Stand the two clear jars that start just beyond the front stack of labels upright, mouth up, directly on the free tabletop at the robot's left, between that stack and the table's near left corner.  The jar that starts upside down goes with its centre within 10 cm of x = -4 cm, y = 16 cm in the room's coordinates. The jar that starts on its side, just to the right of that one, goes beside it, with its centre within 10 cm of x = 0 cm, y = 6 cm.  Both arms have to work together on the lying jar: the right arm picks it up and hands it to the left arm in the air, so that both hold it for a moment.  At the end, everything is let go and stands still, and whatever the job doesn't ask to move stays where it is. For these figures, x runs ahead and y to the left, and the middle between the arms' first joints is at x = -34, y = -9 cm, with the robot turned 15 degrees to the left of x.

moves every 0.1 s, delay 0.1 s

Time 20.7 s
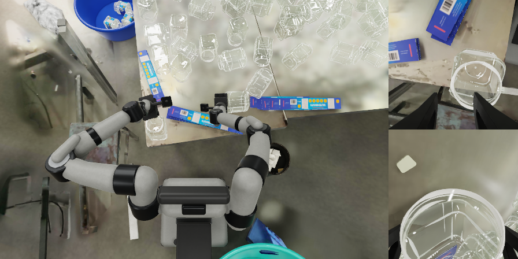C572 R537817388523578559492441581088e557719311 L452767355521595521523517404033e397689278

R496501500
R497501500
R497501500
R498501500
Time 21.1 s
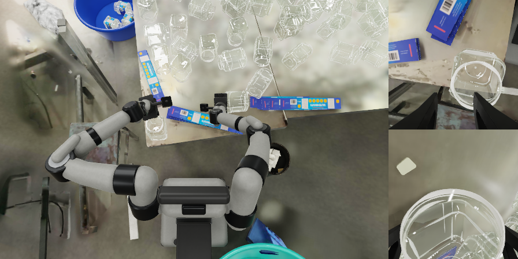C572 R536817388522578559492441581088e557719311 L452767355521595521523517404033e397689278

R498501499
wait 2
R499494499 L503499501
R498487498 L506498501
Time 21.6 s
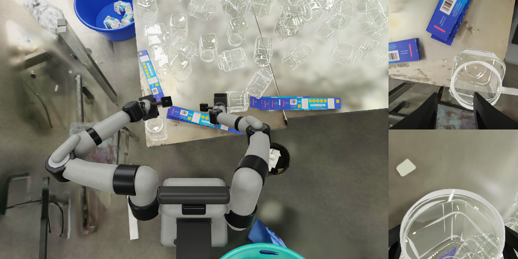C572 R536817388522578559491441581088e556719311 L452767355521595521523517404033e397689278

R496475497500501508500 L512497503
R498465499501503515500 L515496504
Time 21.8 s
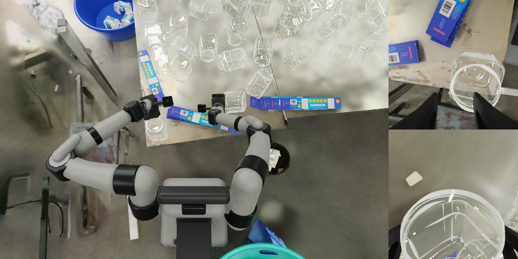C572 R531816386517580558492442581088e558717311 L454767355521595521523516404033e397689279

R505460501502505518500 L518495506
R504461500502504517500 L516495506
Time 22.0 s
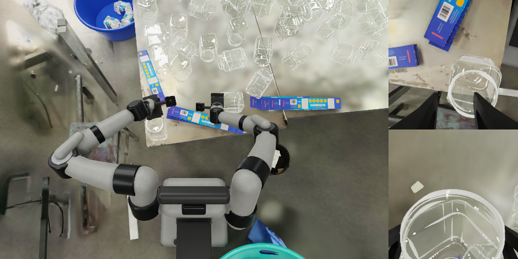C572 R528811384510582557499443582088e562714310 L456767355521596520522515404033e398690280

R497465495502503518500 L516494507
R493466494502503518500 L516494508
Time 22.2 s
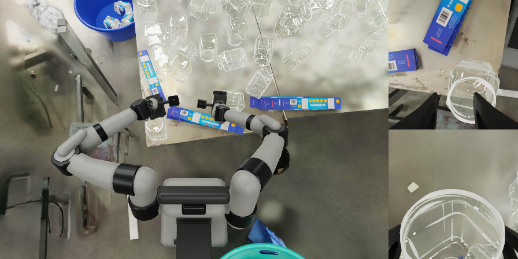C572 R527803383497582557511443582088e570709307 L460767355521596519522515404033e399692283

R492469493501504518500 L516494509
R491470492501504518500e526496481 L516494508
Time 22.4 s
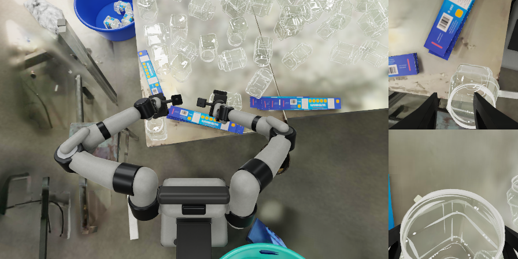C572 R523797381486581557520446582088e575707304 L463766356521596520522515404033e400693286

R488472490501504518500e525501481 L517494508
R488478486500503519500 L517494508
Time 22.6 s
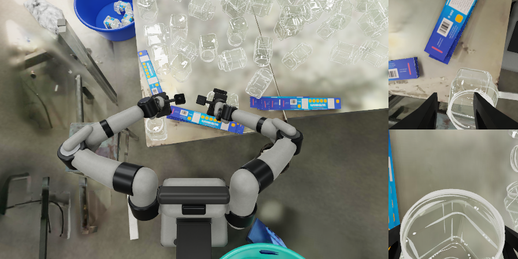C572 R519790380476577559529448580088e579706301 L467766357521596519522515404033e402694288

R487483483499503519500 L517495508e510501512
R486482485500504518500 L517496508e510501512
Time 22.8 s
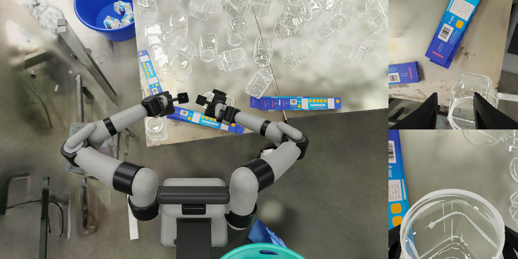C572 R515786376466574558537454581088e583706298 L470765358522596520522515404033e404695291

R483481486501504518500 L516496507
R482484483501503519500 L517500503
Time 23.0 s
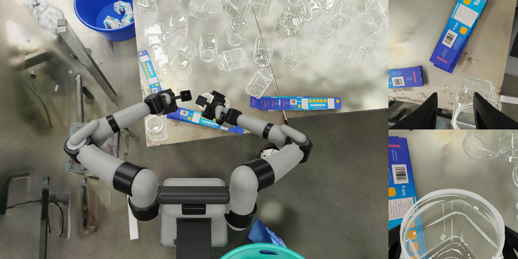C572 R510782373457568559544459580088e585707295 L473764360522595521523516404033e406695294

R482487482500503519500 L516500504
R482488482499503518500e510518486 L516499505
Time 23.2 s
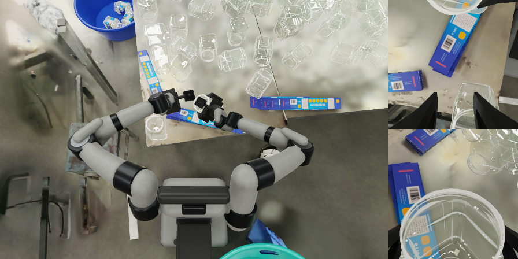C572 R506780370450563559549464580088e587708293 L476764360522595521522516404033e407696295

R481489482500503518500e509522486 L517499505
R483493481500503517500 L516500505
